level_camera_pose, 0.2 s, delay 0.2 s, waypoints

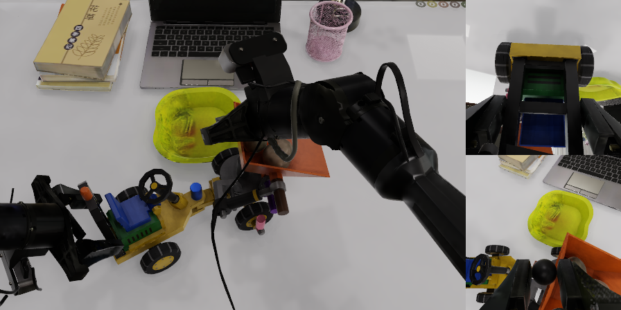R 6 498 398, -45 73 52, 85 16 51, 23. L -188 616 300, 63 69 36, -50 0 87, 66. Camera 726, 0 83 56, 100 0 0
R502624349455573552585516551023 L453654325563569536450500587066

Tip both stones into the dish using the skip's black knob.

R500625349454573550584519551012 L453654325562569537450500586060
